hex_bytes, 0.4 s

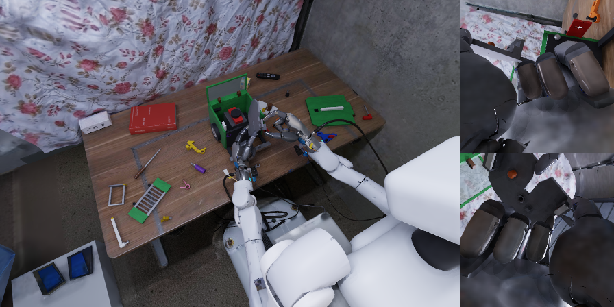R 132 672 513, -99 14 -8, 13 43 -89, 37, tips -64 -139 233, -65 -187 232, -25 -142 141, -5 -144 132, 11 -151 128. L 96 756 553, 67 -49 56, -19 62 76, 63, tips -77 129 218, -83 209 221, -35 149 126, -22 154 116, -3 163 109. Camera 963, 0 86 51, 100 0 0

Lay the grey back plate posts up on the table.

8028088718008008009D28008008008008008008008008008008008008008008008008008017F7802803C88800800800800800800800800800800800800800800800
